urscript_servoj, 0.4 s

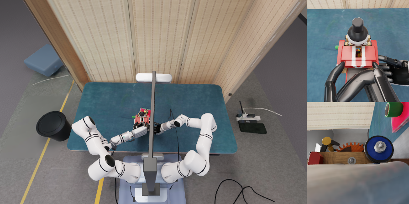R joints 63 -82 28 -84 105 23 -34, 392 18 130, 68 73 1, 0 1 -100, 47, tips -27 90 128, -43 127 148, -35 73 84, -48 74 69, -61 80 56. L joints -64 -74 20 -116 88 76 110, 346 69 235, 69 -3 -73, -4 -100 0, 61, tips 32 82 125, 52 136 140, 44 73 82, 57 75 69, 70 80 55. Camera -156 -2 1303, 54 -1 -84, -1 -100 1
servoj([1.0994, -1.4370, 0.4833, -1.4714, 1.8358, 0.4010, -0.6008]) # right
rq_move(141) # right
set_thumb([-0.027, 0.090, 0.128]) # right
set_index([-0.043, 0.127, 0.148]) # right
set_middle([-0.035, 0.073, 0.084]) # right
set_ring([-0.048, 0.074, 0.069]) # right
set_little([-0.061, 0.080, 0.056]) # right
servoj([-1.1180, -1.2876, 0.3415, -2.0207, 1.5326, 1.3216, 1.9168]) # left
rq_move(105) # left
set_thumb([0.032, 0.082, 0.125]) # left
set_index([0.052, 0.136, 0.140]) # left
set_middle([0.044, 0.073, 0.082]) # left
set_ring([0.057, 0.075, 0.069]) # left
set_little([0.070, 0.080, 0.055]) # left

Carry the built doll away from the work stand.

rq_move(255) # right
servoj([-1.1236, -1.2853, 0.3389, -2.0029, 1.5312, 1.3192, 1.8971]) # left
rq_move(216) # left
set_thumb([0.033, 0.082, 0.125]) # left
